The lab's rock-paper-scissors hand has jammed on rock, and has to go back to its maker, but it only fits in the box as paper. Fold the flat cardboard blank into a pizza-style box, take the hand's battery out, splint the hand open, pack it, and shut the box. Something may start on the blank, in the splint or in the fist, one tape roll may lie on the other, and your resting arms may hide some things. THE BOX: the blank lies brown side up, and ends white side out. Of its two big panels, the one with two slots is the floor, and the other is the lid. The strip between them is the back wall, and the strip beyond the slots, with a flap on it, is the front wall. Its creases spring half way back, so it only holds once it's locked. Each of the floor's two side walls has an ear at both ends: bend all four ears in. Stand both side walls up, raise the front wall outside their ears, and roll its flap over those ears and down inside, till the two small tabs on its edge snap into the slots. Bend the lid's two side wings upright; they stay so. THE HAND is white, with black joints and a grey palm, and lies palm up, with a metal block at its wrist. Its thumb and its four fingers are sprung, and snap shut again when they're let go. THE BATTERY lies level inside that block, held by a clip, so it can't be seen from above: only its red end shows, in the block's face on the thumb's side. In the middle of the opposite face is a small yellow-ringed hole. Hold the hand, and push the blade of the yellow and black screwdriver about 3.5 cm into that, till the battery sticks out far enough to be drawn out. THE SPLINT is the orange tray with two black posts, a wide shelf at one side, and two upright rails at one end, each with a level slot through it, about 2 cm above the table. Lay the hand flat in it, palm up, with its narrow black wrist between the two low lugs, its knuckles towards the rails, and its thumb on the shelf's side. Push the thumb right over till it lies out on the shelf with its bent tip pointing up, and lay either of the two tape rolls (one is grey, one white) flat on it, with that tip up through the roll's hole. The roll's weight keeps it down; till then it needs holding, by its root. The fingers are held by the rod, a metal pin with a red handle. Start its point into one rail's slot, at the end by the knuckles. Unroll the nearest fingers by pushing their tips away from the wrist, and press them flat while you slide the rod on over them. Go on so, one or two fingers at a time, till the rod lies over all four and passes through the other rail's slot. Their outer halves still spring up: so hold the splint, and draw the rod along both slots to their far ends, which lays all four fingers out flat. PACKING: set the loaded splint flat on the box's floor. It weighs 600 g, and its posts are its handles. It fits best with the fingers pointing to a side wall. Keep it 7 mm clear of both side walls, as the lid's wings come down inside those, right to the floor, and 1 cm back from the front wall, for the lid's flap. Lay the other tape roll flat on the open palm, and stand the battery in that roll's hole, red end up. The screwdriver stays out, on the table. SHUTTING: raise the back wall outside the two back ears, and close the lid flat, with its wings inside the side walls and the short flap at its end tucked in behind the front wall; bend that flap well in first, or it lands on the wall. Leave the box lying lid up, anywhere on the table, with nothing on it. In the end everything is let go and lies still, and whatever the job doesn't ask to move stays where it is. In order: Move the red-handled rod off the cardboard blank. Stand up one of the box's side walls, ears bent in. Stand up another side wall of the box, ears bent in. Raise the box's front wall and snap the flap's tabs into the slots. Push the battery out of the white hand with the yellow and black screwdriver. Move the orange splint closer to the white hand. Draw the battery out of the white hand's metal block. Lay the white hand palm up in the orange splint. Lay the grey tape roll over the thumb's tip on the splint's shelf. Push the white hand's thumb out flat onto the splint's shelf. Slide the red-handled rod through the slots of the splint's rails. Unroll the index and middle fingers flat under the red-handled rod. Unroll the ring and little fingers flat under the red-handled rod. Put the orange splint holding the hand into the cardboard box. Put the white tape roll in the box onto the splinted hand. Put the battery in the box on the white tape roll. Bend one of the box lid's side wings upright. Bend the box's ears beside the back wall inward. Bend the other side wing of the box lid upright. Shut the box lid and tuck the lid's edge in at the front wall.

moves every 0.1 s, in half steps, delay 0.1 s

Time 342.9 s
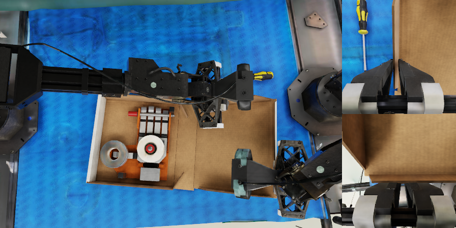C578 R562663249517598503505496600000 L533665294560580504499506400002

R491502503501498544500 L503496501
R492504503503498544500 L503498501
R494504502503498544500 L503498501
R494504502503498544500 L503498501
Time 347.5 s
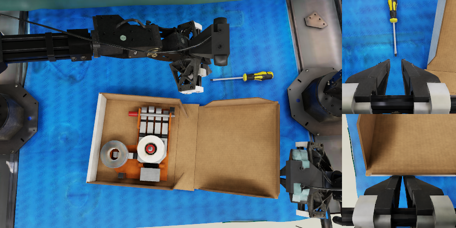C578 R560663249458590507507496600000 L520655312561579503498505400006

R485484501 L431518537498504513500
R471470502 L418520527499506515500
R464462500 L418522521499506515500
R463458496 L414524520500506517500
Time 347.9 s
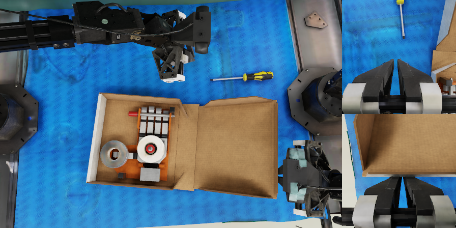C578 R557661251458590508507495600000 L510655318557582501495505400000

R464456496 L410524515498506518500
R464456496 L407526512498506518500
R462456494 L405526513497506516500
R460456495 L403528513495506517500
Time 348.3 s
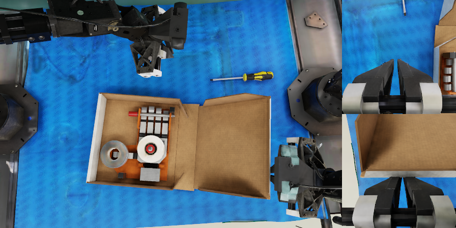C578 R551654251458590508508495600000 L496656320551586499491504400000

R462458494 L405530513495504517500
R460462495 L404530511495502515500
R457464494 L403530507493504515500
R457464494 L403530509493502515500
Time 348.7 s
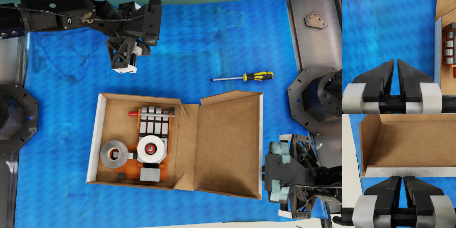C578 R544648252458590508508495600000 L482656322547588497489503401000

R456468495 L403532509493502515500
R451468494 L403532507492500513500
R451470494 L405532506491500512500
R452472496496498499500 L404532505491498512500
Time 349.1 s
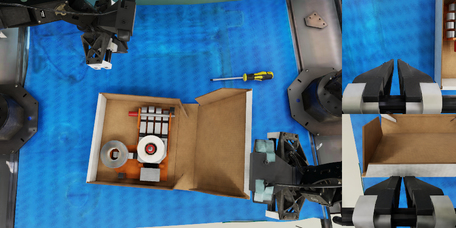C578 R536643252458590508508494600000 L467657324544590495489500401000

R449474495 L404534505491496512500
R449474495 L405534502489496510500
R441476496 L436532499491498510500
R431476497 L464530496493500509500
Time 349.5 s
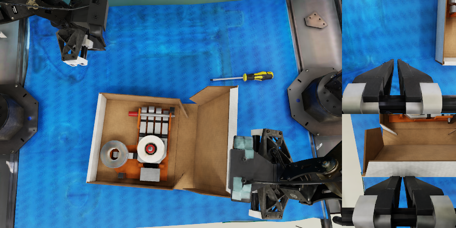C578 R528640253458591508507495600000 L453658327542590495492498400000

R423478498 L484528491493504509500
R420482501 L485528488493504509500
R420490503 L488526489494504506500
R422492507 L488526491494502506500
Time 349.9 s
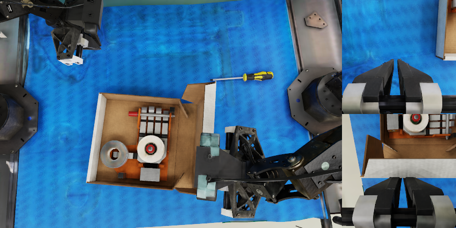C578 R515638254459591508507494600000 L451659327542591495492498400000

R424500508 L488526491494504508500
R423502510 L487528492493502509500
R424508512 L487528492494502508500
R426508512 L488526491494502508500
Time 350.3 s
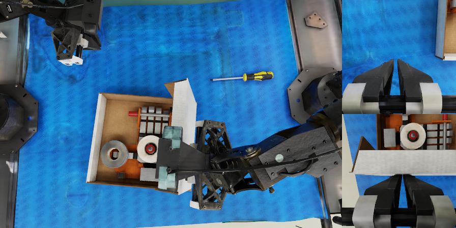C578 R502640257460591508507494600000 L451658327542591495492498400000

R426514512 L488528491494502508500
R429516510 L487528492494502508500
R430520512495498504500 L488526491494502508500
R430522512495500504500 L488526491493502509500
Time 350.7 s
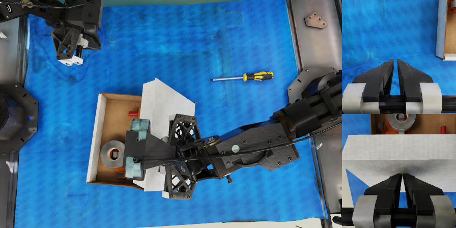C578 R490646261460591508507494600000 L451658327542591495492498400000

R430524512495500504500 L488526491492502507500
R431524508496498506500 L488528491494504508500
R432524507498498505500 L488528491494502508500
R432522505496498506500 L488526491494504508500
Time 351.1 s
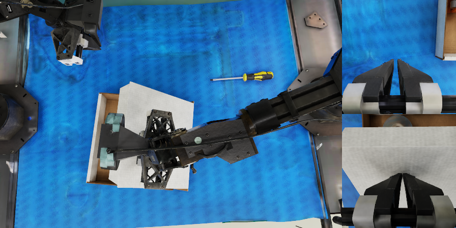C578 R479653264460591508508494600000 L451658327542591495492498400000

R437530508496500506500 L488526491494504508500
R444530509496500506500 L487528492493502509500
R461514503496500506500 L487528492493502509500
R466506499496498506500 L488528491494502508500
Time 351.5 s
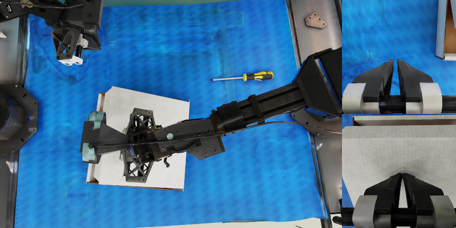C578 R469662267461592509508494600000 L451659327542591495492498400000

R467502497496498506500 L488526491494502506500
R468502494496498506500 L488526491494504506500
R473494495496498508500 L488526491494502508500
R475490494496498508500 L487528492494502508500
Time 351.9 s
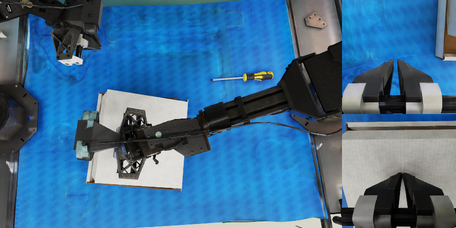C578 R465667268461592508508494600000 L451658327542590495492498400000

R476486492496498508500 L488528491494502508500
R478486491498498505500 L487528492493502509500
R480488492498498505500 L488528491493502509500
R480486492496498506500 L487528492493502509500
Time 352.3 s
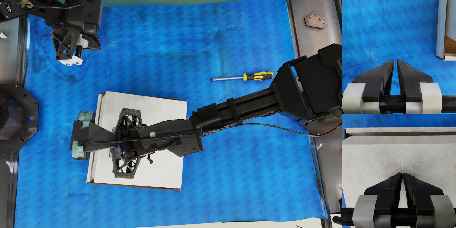C578 R462669268461592508508494600000 L451658327542591495492498400000

R478484493496500506500 L488528491494502508500
R481482494496500506500 L488528491494502508500
R487478492496498506500 L488528491493502509500
R490476491496498506500 L488526491492502507500
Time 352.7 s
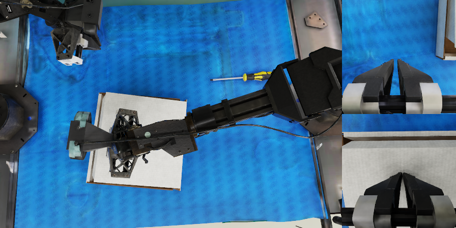C578 R461671269461592508508494600000 L451658327542591495492498400000

R492474490498498507500 L488528491493502509500
R493474492498500507500 L488528491494502508500
R492474490496500506500 L489528493494504508500
R494474489496498506500 L489526493494502508500
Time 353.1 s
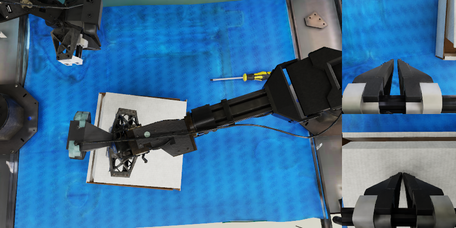C578 R460671269461592509507494600000 L451658327542591495492498400000

R494474489496498506500 L488528491493502509500
R492474490496500506500 L488528491494502508500
R492474490496500506500 L488528491494502508500
R492472490496498506500 L488528491493502509500
R492472490496498506500 L488528491493504509500
R492472490496500508500 L488528491493504509500
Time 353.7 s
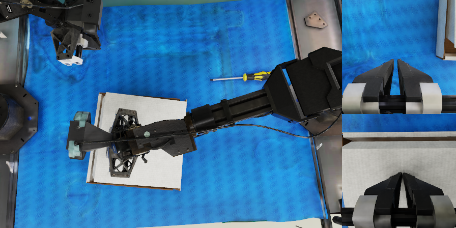C578 R460671269461592508508494600000 L451658327542591495492498400000

R493474492498500507500 L489526493494502506500
R493472492498498507500 L490526491494502506500
R494474489496498506500 L489528493494502508500
R494474489496498506500 L488528491494504508500
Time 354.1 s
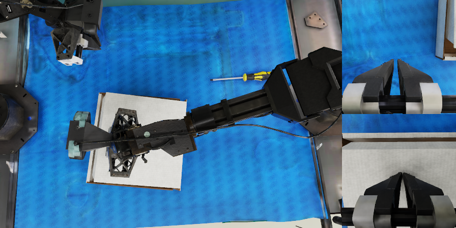C578 R460671269460591509507494600000 L451658327542591495492498400000

R494474489496500506500 L487528492493504509500
R494474489496500506500 L487528492494502508500
R494472489496498506500 L488528491494502508500
R494472489496498506500 L488528491494502508500
R494474489496500506500 L488526491493502509500
R494472489496500506500 L488528491493502509500
R494472489496498506500 L488528491493502509500
R495474491498498505500 L489528493494502508500
